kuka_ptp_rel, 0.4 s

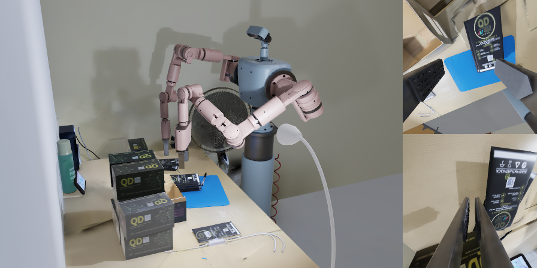R joints 11 102 -92 -86 -108 22 134, 455 -259 47, 6 30 -95, 19 93 31, 8. L joints -145 -97 144 -80 -44 116 -35, 482 164 175, 0 0 -100, -50 -87 0, 80. Camera 947 1676 890, -32 -88 -34, -94 34 0

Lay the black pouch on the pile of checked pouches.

R: PTP_REL {A1 7.02, A2 -2.18, A3 -1.22, A4 -3.51, A5 -6.63, A6 3.46, A7 4.42}
R: GRIP(69.7)
L: GRIP(79.9)
